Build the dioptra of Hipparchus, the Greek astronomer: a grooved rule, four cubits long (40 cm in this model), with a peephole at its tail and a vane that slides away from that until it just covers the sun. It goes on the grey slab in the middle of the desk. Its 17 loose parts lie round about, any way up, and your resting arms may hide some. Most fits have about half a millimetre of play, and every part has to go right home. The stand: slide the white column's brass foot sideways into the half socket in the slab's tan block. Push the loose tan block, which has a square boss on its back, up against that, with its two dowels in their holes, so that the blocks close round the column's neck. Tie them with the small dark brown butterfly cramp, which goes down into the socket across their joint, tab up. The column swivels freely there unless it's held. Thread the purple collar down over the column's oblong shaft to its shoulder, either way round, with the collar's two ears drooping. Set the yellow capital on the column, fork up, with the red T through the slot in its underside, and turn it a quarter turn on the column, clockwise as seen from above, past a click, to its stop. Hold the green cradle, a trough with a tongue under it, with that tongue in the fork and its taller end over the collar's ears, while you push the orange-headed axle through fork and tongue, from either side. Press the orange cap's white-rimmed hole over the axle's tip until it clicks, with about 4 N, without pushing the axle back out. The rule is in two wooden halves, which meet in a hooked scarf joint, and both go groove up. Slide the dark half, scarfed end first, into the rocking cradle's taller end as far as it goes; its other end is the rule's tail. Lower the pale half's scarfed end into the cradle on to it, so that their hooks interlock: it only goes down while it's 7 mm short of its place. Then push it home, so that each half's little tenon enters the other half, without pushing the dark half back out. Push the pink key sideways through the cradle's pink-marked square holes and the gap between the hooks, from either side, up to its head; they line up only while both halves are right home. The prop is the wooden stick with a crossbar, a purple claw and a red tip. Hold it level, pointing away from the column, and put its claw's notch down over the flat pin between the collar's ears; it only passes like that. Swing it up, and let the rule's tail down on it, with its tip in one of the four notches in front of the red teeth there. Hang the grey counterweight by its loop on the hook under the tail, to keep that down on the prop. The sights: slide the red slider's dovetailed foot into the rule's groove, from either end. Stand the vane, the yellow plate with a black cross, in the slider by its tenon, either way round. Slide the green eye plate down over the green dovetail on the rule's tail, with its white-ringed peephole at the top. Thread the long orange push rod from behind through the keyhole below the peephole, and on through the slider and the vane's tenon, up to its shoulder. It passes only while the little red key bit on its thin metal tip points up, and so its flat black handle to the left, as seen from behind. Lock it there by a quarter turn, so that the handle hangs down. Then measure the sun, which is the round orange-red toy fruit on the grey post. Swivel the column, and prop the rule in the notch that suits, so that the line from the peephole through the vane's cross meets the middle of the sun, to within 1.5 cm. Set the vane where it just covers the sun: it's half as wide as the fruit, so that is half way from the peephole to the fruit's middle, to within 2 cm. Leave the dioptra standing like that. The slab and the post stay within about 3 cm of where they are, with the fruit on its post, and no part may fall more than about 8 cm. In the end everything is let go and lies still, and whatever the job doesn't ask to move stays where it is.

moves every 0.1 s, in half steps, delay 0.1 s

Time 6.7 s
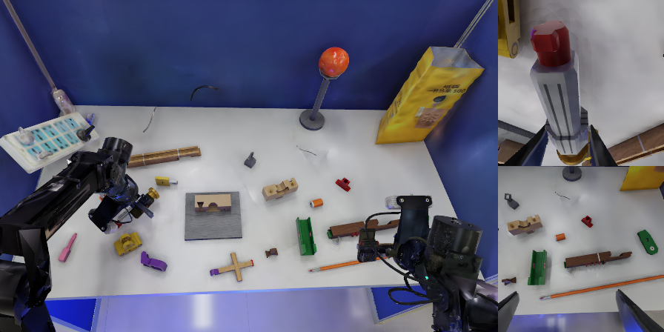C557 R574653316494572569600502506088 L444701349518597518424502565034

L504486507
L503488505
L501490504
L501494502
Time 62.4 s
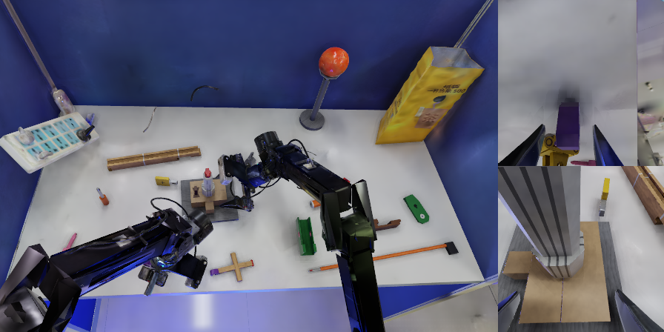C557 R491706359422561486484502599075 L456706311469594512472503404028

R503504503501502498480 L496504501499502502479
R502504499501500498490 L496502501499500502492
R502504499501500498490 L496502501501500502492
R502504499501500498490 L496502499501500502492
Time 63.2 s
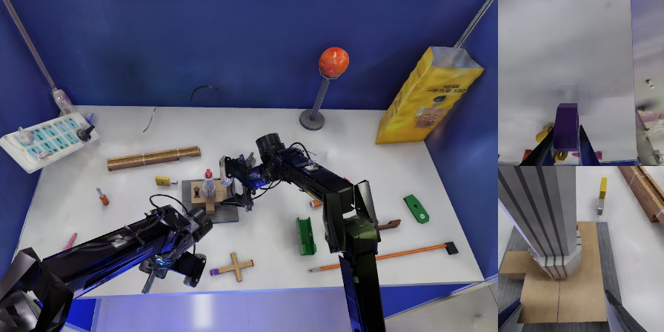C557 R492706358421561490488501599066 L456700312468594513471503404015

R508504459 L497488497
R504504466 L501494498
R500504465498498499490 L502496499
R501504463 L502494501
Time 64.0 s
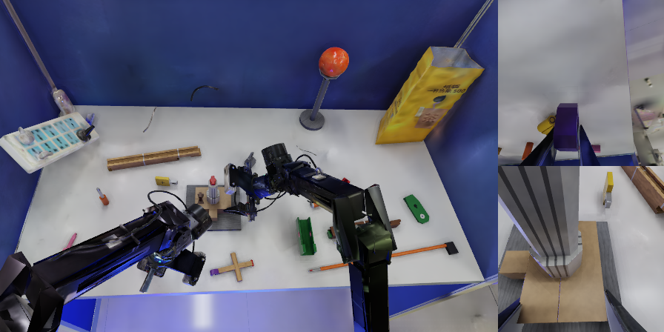C557 R495706353421562495494500600066 L455699311468594512471502404015

R495504461496494499490
R495504461496494499490
R493504460496494501490
R491504466496492501490
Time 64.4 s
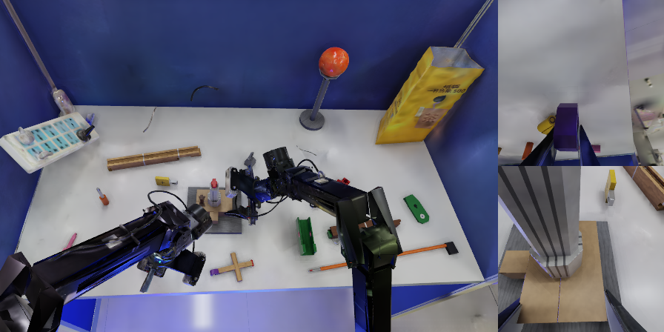C557 R496706351422562497496500600066 L455699311468594512471502404015

R490502470496490501490
R490502472496490501490
R490504472496490501490
R490504472496490501490
R490502472496490501490
R490502472496490501490
R490502472496490501490
R490502472496490501490
R490504472496490501490
R490504472496490501490
R490502472496490501490
R490502472496490501490
R490502472496490501490
R490502472496490501490
R487502467496488501490
R485502460496486501490
R485502460496486501490
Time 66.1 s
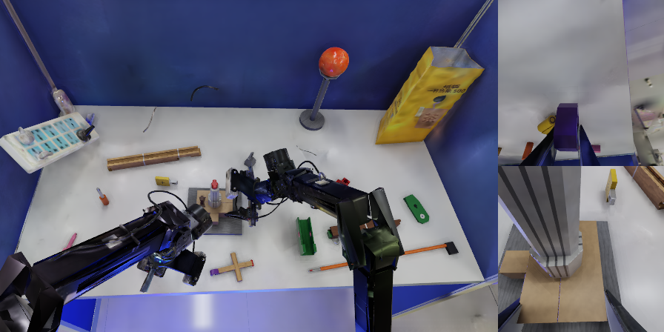C557 R496706350422563497496500600066 L455699311468594512471502404015

R483502458496486501490
R481502457495484503490
R481500459495484503490
R482500461495486503490
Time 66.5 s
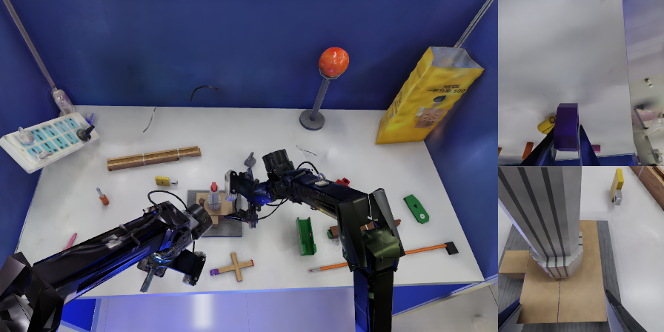C557 R496706348423563496494499600066 L455699311468594512471502404015

R482500463494488505490
R483500466494488505490
R482500468494488505490
R482500468494488505490
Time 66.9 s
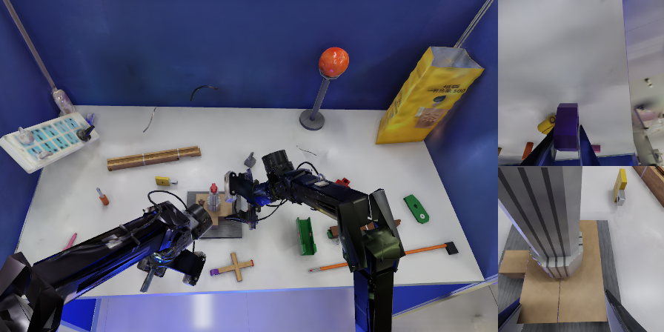C557 R496706348423563496494499600066 L455699311468594512471502404015

R482500468496488505490
R482500468496488505490
R482500468494488505490
R482500470494488505490
R484500470494488505490
R484500470494488505490
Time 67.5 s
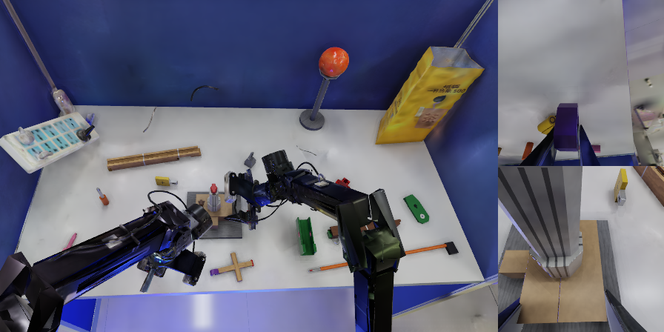C557 R496706347423564495493499600066 L455699311468594512471502404015

R483500472496490505490
R485500473496490505490
R486500477494492505490
R487500480495494503490
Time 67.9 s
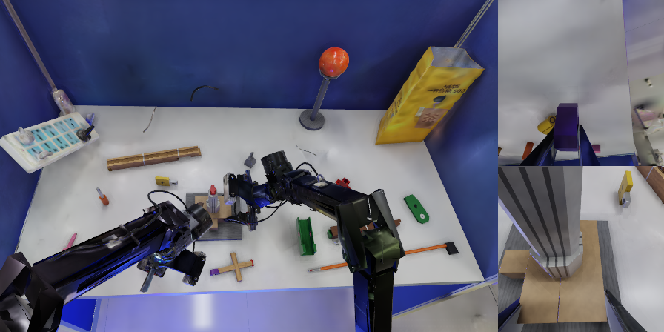C557 R495706346423563494491499600066 L455699311468594512471502404015

R489500482495494503490
R489500482495494503490
R489500482495494503490
R489500482495494503490
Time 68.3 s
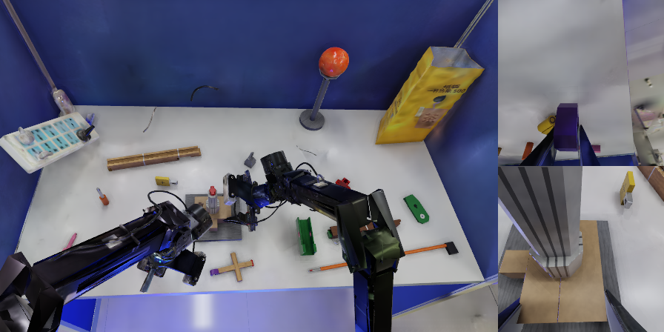C557 R495706346423563493491499600066 L455699311468594512471502404015

R489500482497494503490
R491500483497496503490
R490500485496496505490
R490500485495496503490
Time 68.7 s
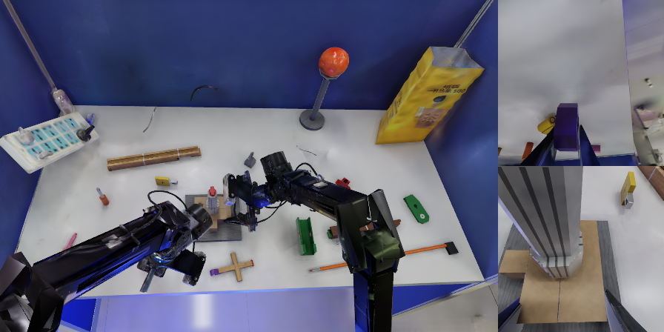C557 R495706346423563493491499600066 L455699311468594512471502404015

R489500486495496503490
R489500486495496503490
R489500486495496503490
R490500485495496503490
R489500486495496503490
R489500486495496503490
R490500485495496503490
R489500486495496503490
R495500494499498502490 L504502495500476485490
R499498502502500501490 L509504492500454471490
R499498502500500500520 L515506492499438462490
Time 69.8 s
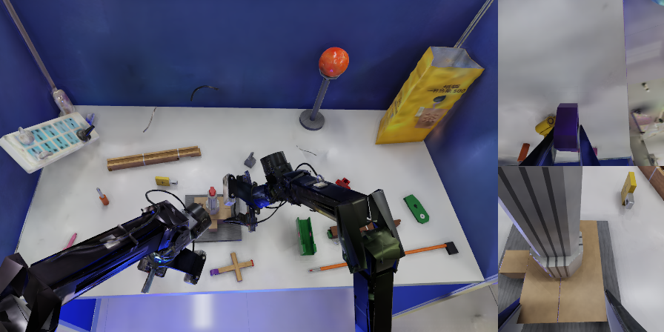C557 R495706346423563493491499600066 L456699310475596508484504401015

R499498502500500500520 L519506493497434460490
R501498504499502502514 L523500494497434460490
R508496517501506502500 L524496495495434461490
R523484519502508501500 L528492498492434462490
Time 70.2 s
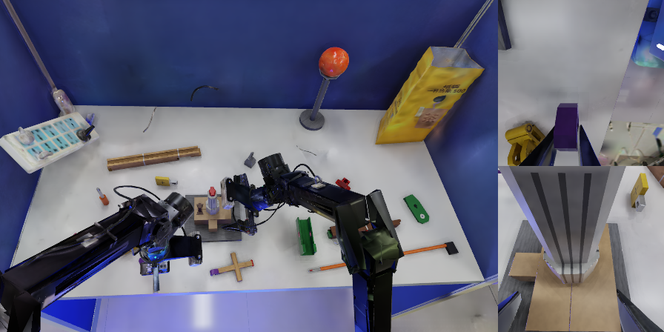C557 R494706343423563490488500599085 L459699309497600501525502403015

R540470520502508501500 L527490500490434462490
R543444509495512496488 L527484502489436459490
R538424499490518493488 L528482504485436458490
R508408473479528487469 L527476506483438458490
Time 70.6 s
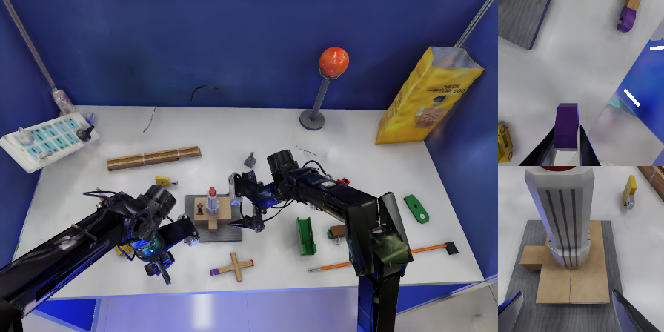C557 R499698343423563491492505600075 L463697308521598497561485422015

R485404460472540483475 L529472509481438459490
R479410452470548481473 L526464510480440456490
R486414454470556481485 L526462510476440455490
R480430448469562485492 L524456511474442455490
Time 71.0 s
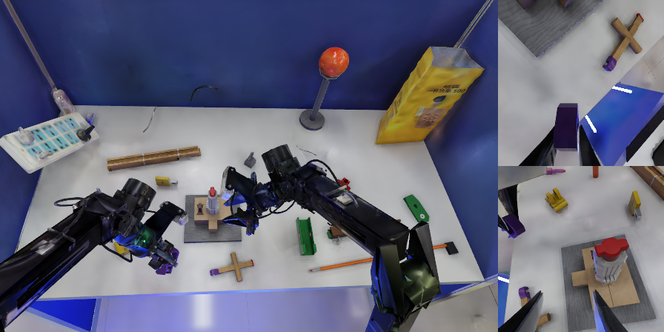C557 R494680330427568493514524596038 L467691309545589499578459453015

R467444442469566487500 L524452511472446454490
R451466440468570495500 L519444512469448451490
R441476445472572502500 L516440511467450449490
R439476446473574513500 L512436510465454448490
